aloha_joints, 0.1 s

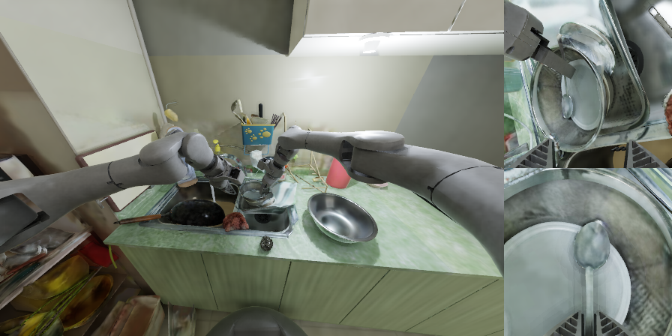R joints 39 -15 -98 -50 73 -59 23, 691 -39 22, 25 26 -93, 72 -69 0, 8. L joints -12 64 62 -141 17 46 -68, 560 93 168, 56 -27 -79, -71 34 -62, 55. Base. Camera 43 27 554, 87 -1 -49, -1 -100 0
[-0.210, 1.116, 1.076, -2.459, 0.300, 0.810, -1.183, 0.46, 0.673, -0.262, -1.718, -0.866, 1.270, -1.023, 0.404, 0.06, 0.000, 0.000, 0.000]

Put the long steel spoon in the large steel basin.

[-0.210, 1.116, 1.076, -2.459, 0.300, 0.810, -1.183, 0.45, 0.721, -0.324, -1.698, -0.971, 1.305, -1.089, 0.375, 0.00, 0.000, 0.000, 0.000]
